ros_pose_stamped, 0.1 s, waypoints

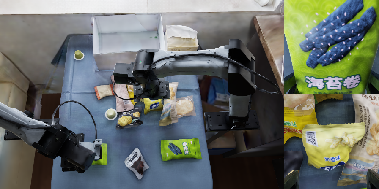R 77 -82 95, 0 -14 -99, 0 -99 14, 79. L -113 200 29, -2 -3 -100, -100 -3 3, 77. Camera -225 -27 860, 38 -2 -92, -4 -100 0
right_pose: {position: {x: 0.0767, y: -0.0818, z: 0.0951}, orientation: {x: 0.997, y: 0.001, z: 0.000, w: 0.072}}
right_gripper: {position: 0.0785}
left_pose: {position: {x: -0.1126, y: 0.1997, z: 0.0286}, orientation: {x: 0.718, y: -0.696, z: 0.002, w: 0.020}}
left_gripper: {position: 0.0766}

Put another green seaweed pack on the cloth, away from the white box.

right_pose: {position: {x: 0.0785, y: -0.0798, z: 0.0938}, orientation: {x: 0.998, y: 0.005, z: 0.000, w: 0.063}}
right_gripper: {position: 0.0774}
left_pose: {position: {x: -0.1087, y: 0.2082, z: 0.0149}, orientation: {x: 0.713, y: -0.702, z: -0.001, w: -0.003}}
left_gripper: {position: 0.0750}
